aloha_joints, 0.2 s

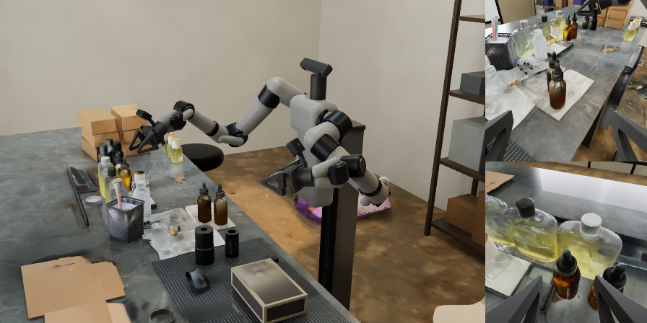R joints -30 15 -6 -108 29 62 -5, 697 -111 150, 83 37 -43, 40 -91 0, 47. L joints 23 52 75 -116 49 39 -92, 400 409 189, 59 -78 -22, -80 -60 0, 88. Torso joints 709. Base. Camera 1010 1698 758, -35 -87 -34, -93 37 0
[0.401, 0.911, 1.305, -2.021, 0.862, 0.676, -1.607, 0.98, -0.518, 0.269, -0.097, -1.886, 0.501, 1.083, -0.093, 0.52, 0.709, 0.000, 0.000, 0.000]

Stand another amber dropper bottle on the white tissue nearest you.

[0.401, 0.911, 1.305, -2.021, 0.862, 0.676, -1.607, 1.00, -0.528, 0.244, -0.129, -1.790, 0.462, 1.013, -0.108, 0.53, 0.709, 0.000, 0.000, 0.000]
